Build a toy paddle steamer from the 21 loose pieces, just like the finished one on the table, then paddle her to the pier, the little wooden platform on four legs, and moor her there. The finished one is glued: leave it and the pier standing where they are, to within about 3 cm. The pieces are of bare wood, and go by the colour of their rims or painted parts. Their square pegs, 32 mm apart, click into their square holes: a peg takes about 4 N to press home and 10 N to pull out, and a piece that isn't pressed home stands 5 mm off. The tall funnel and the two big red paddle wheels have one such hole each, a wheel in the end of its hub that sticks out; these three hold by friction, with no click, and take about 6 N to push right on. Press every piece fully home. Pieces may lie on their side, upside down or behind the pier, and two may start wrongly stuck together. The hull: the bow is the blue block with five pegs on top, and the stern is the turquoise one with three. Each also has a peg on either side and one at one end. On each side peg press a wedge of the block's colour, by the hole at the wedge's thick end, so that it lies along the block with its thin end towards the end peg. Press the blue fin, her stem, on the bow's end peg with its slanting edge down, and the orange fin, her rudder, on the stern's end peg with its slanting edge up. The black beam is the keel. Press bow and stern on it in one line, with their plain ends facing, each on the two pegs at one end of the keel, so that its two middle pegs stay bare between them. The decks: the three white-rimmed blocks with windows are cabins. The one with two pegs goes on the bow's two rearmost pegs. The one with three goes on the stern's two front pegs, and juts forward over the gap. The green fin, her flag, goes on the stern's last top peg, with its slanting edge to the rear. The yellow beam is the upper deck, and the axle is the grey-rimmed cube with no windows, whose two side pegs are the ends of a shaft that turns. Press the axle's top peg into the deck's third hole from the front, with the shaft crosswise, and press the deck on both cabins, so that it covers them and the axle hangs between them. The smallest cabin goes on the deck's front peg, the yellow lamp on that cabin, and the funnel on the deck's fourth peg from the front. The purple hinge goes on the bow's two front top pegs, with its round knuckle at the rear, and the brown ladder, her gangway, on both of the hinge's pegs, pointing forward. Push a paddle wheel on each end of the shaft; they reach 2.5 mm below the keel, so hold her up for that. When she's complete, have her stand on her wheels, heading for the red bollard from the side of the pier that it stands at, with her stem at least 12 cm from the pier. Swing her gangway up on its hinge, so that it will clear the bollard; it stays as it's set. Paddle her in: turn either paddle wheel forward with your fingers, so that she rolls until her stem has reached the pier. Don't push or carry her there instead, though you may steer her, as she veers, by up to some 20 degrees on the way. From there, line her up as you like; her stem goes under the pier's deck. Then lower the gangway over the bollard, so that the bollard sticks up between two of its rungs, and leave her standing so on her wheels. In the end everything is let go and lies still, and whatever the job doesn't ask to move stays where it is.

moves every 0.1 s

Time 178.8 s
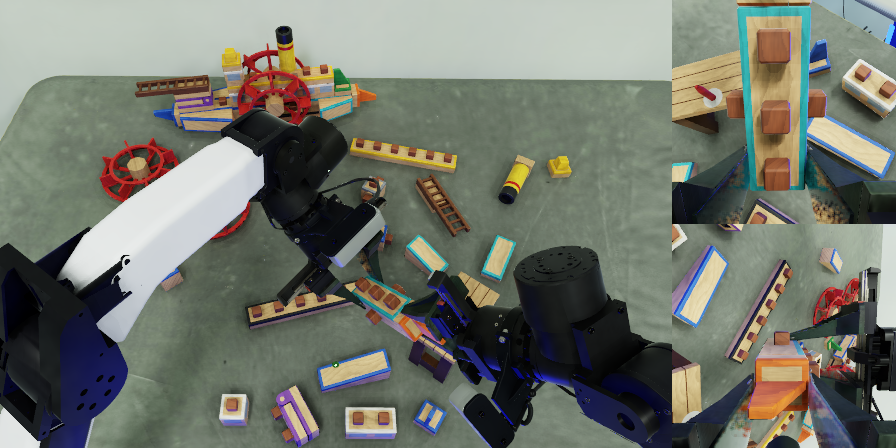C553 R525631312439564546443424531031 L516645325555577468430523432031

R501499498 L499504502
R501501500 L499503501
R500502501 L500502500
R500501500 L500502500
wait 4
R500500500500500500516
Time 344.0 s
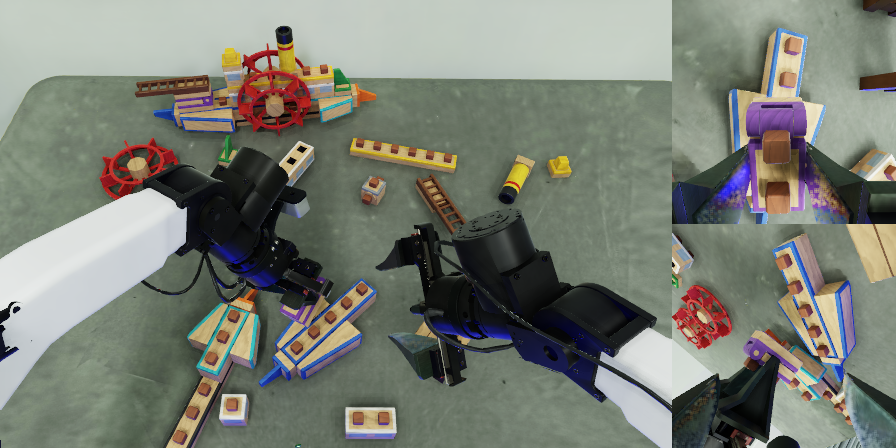C553 R520638319443571541520560423075 L496654329541591504576468444031

R525501481513482506500 L497506486498509521490
R523501480514482506500 L496505485498509522490
R519501481515483506500 L495503486499509522490
R516501481515485506500 L494504486499510521490
R512500483515487506500 L492507488500509519490
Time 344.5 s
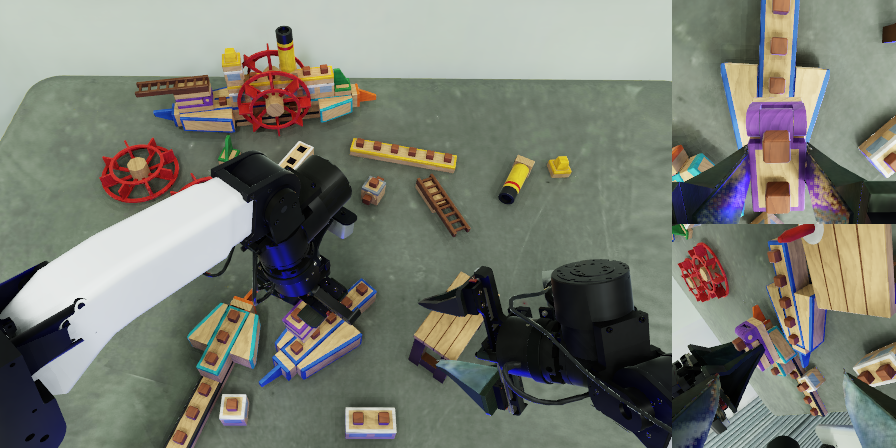C553 R532641310429558540530576442075 L497654324512599500573491433031

R510499484515488505500 L492510490500508517490
R508499486514490504500 L493512494500505511490
R506500487513491504500 L494513497500502506490
R502499491509494503500 L494509499500501503490
R501498492508495502500 L496508500
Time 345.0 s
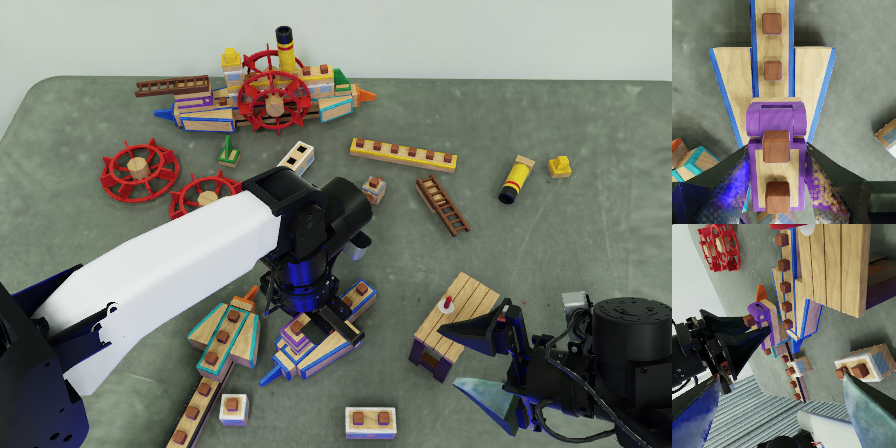C553 R536642305422548540532585458075 L496659322503600499570498429031

R502498493509495502500 L496508500
R502499493507495502500 L495507499
R501498494507496502500 L495507499
R501498493507496502500 L495507499
R501499494507496502500 L496506500
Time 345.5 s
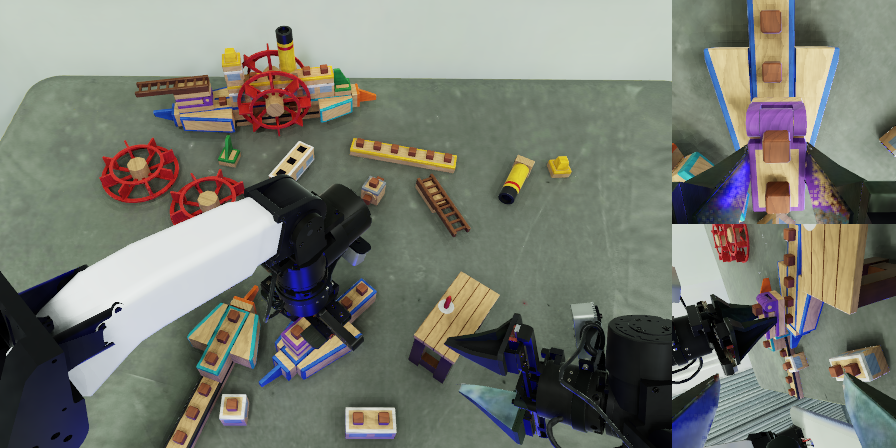C553 R537643302420544541532589467075 L496661322503600499570498428031

R501499494507496502500 L496504500
R501499494507496502500 L496502500
R500498495506497502500 L495503499
R499497497504497501500 L495502499
R498496499503498501500 L495502499
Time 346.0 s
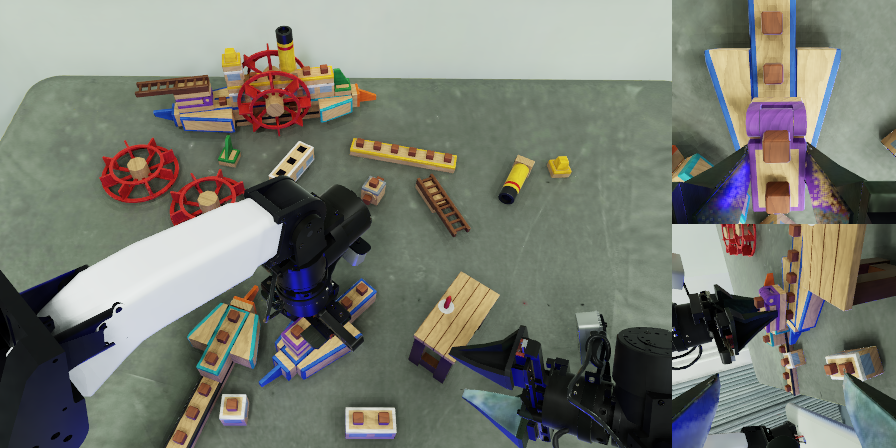C553 R538644300418541541532591474075 L496661322502600500570498428031

R498496499 L496502499
R498496499 L497502499
R498496499 L498501499
R499497499
hold
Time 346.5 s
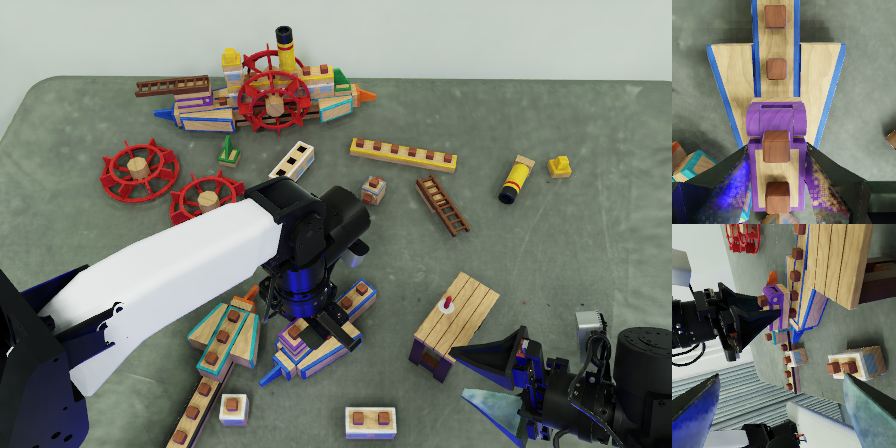C553 R538643300417539540532592475075 L495662322501600500570499428031

hold
hold
hold
L500503500
L500505500
L500506500
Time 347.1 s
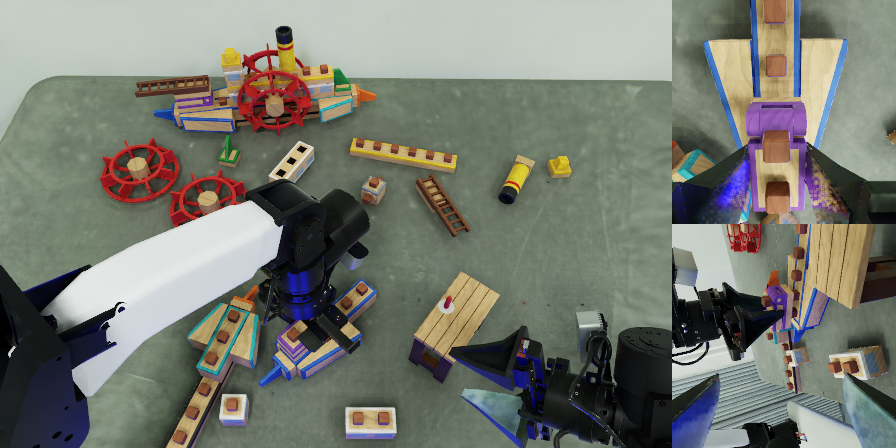C553 R538643300417539540531592475075 L495663321500600499570499428031

L501505501
L501505501
L501505502
L501505502
L501505501
L501505501
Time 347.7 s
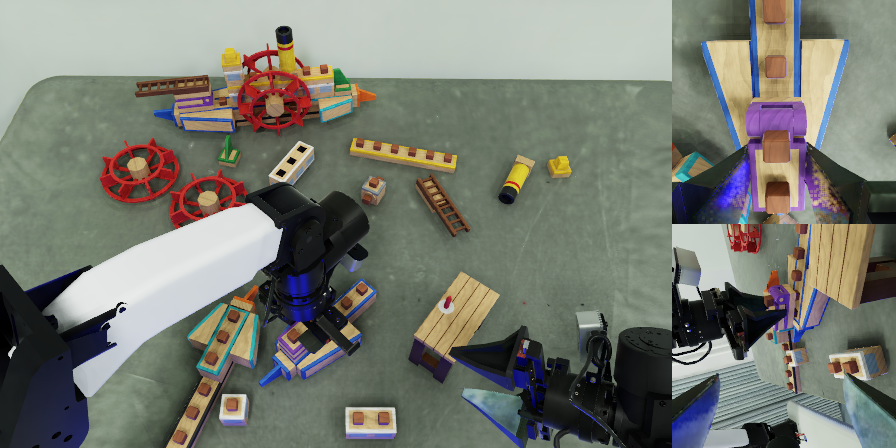C553 R538643300417539540531592475075 L495664321501600499570499428031

L501505501
L501505502
L501505502
L501505501
L501504501
L501504502
L501505502
L501504501
L501504501
L501505501
L501501501
L501496502
L501496502
L501495502
L501495501
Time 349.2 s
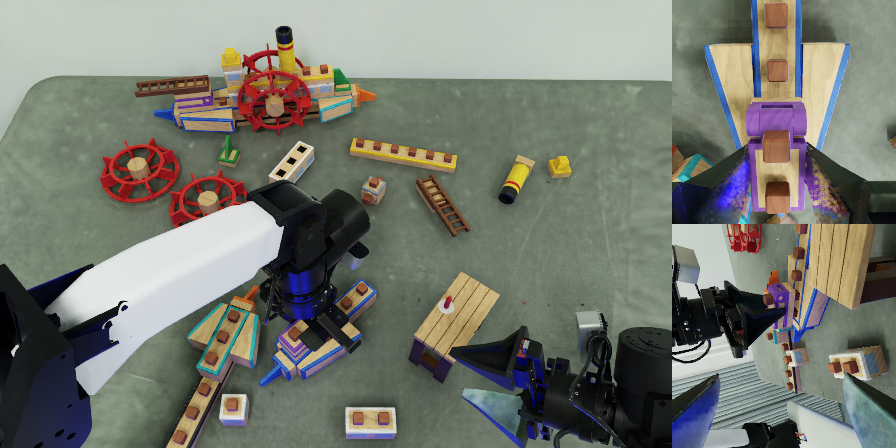C553 R538643300417539540531592476075 L495663322501600499570499428031

L501496501
L501499500
L501500500
L500501500
L500502500
L501503500
